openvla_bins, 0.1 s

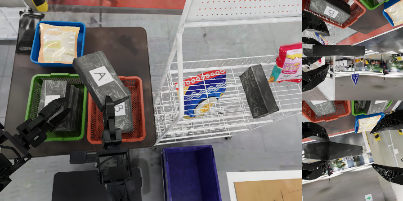R -158 1 698, -19 -89 41, 30 -45 -84, 48. L -274 11 657, 58 -61 54, 30 -45 -84, 78. Camera 867, 9 -32 -94

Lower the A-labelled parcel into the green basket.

126 128 130 128 128 128 6 128 128 128 128 129 126 203
